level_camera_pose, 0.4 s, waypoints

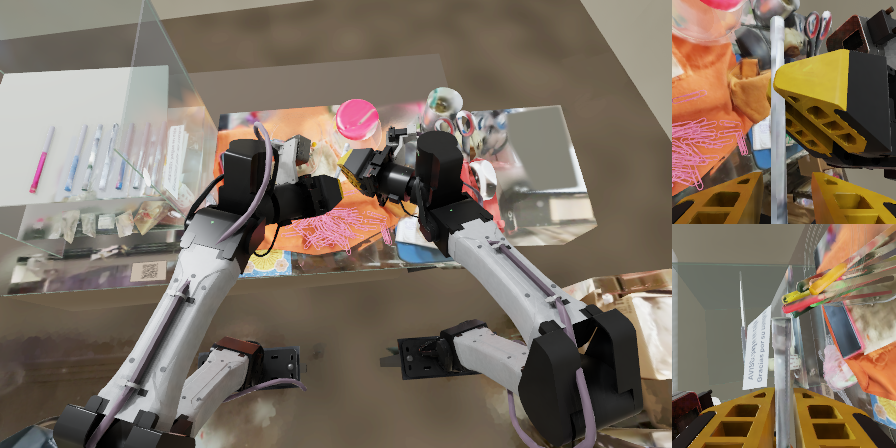R 12 556 346, -83 27 48, 26 96 -9, 8. L -14 552 290, 70 53 47, 67 -71 -21, 25. Camera 798, -1 93 38, 100 1 0
R503639336417527548526596491008 L497638323570553547567429479025

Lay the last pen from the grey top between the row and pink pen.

R503639337417527548526596491000 L496639324569554549569430481026
